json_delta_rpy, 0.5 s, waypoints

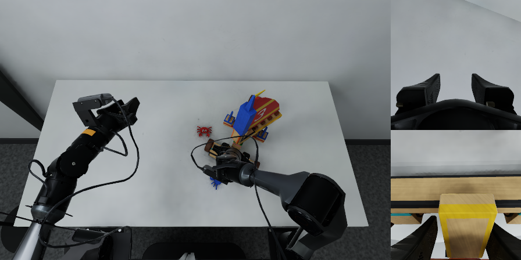R 300 -138 47, 50 -28 -82, 46 89 -1, 50. L 332 190 327, 88 -35 -32, 16 86 -48, 47. Camera -4 14 884, 42 -1 -91, 1 -100 1

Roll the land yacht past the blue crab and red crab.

{"right": {"position": {"x": 2.4, "y": 2.5, "z": -3.8}, "rotation": {"roll": 0.8, "pitch": -0.1, "yaw": 0.5}, "grip": 0.46}, "left": {"position": {"x": -0.5, "y": -1.0, "z": 2.7}, "rotation": {"roll": -0.2, "pitch": -0.2, "yaw": -0.4}}}
